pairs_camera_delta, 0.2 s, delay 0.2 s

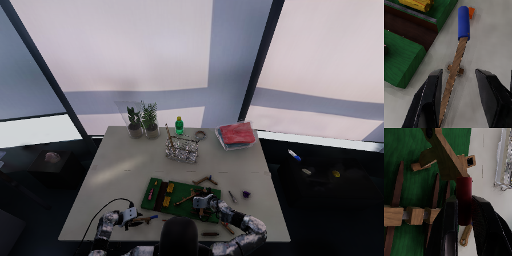R 46 362 1002, -49 -4 87, 3 -100 -3, 13. L -258 461 925, 71 30 64, 27 72 -64, 33. Camera 1073, 3 -69 -73

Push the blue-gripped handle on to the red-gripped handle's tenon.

R: position x=+0 y=+0 z=+0 grip=-13 | L: position x=-12 y=-4 z=+7 rotation rx=-2.5 ry=+8.5 rz=+15.1 grip=+1
